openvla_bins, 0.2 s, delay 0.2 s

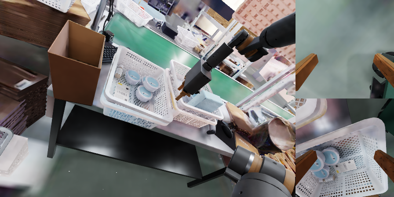R 137 -25 609, -53 59 61, -29 55 -78, 72. L -694 707 207, -59 46 66, 66 -19 72, 72. Base. Head -49 54. Camera 509, 48 -64 -60

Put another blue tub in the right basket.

128 128 128 128 128 128 255 128 128 128 128 128 128 255 136 126 128 128 128
